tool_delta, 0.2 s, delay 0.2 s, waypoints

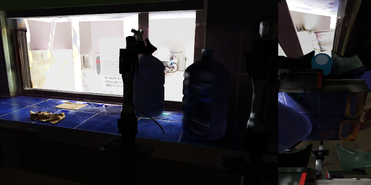R 556 148 1005, 16 87 46, 95 -1 -30, 87. L 83 29 1480, 72 -34 60, 64 -2 -77, 63. Camera 475, 0 22 98, 100 0 0

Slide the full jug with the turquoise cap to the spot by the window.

R500500500500500500501 L508495513504504502450
